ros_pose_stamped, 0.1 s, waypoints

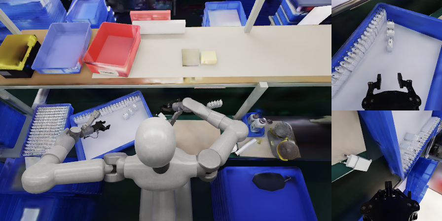R 481 17 124, 24 71 -66, -1 68 73, 0. L 345 416 154, 57 -41 -71, -58 -81 0, 42. Camera -155 -43 1313, 46 2 -89, 0 -100 -2
right_pose: {position: {x: 0.4807, y: 0.0174, z: 0.1237}, orientation: {x: 0.042, y: 0.910, z: 0.398, w: 0.112}}
right_gripper: {position: 0.0000}
left_pose: {position: {x: 0.3447, y: 0.4158, z: 0.1537}, orientation: {x: 0.881, y: -0.281, z: 0.363, w: 0.118}}
left_gripper: {position: 0.0415}

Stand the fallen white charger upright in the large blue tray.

right_pose: {position: {x: 0.4799, y: 0.0181, z: 0.1234}, orientation: {x: 0.043, y: 0.909, z: 0.400, w: 0.110}}
left_pose: {position: {x: 0.3445, y: 0.4163, z: 0.1534}, orientation: {x: 0.881, y: -0.281, z: 0.363, w: 0.118}}
left_gripper: {position: 0.0421}
